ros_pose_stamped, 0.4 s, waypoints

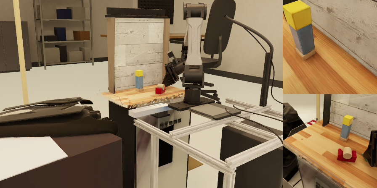R 314 -116 16, 57 66 -50, 75 -66 -1, 25. Camera -720 754 324, 79 -56 -25, -58 -82 1
pose: {position: {x: 0.3141, y: -0.1160, z: 0.0161}, orientation: {x: -0.788, y: -0.357, z: -0.456, w: 0.211}}
gripper: {position: 0.0253}

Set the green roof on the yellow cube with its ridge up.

pose: {position: {x: 0.3173, y: -0.1128, z: 0.0580}, orientation: {x: -0.814, y: -0.300, z: -0.465, w: 0.177}}
gripper: {position: 0.0000}
